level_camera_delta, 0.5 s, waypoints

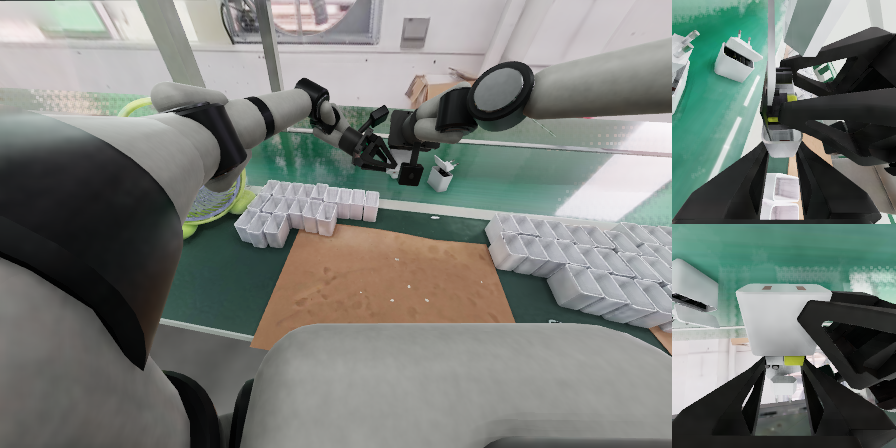R 159 223 501, 1 59 81, -100 -7 7, 41. L 132 273 465, 84 36 -40, -2 -72 -69, 30. Base. Camera 375, 0 71 70, 100 0 0

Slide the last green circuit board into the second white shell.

R499508491500500500459 L500500500500500500470 B500500500
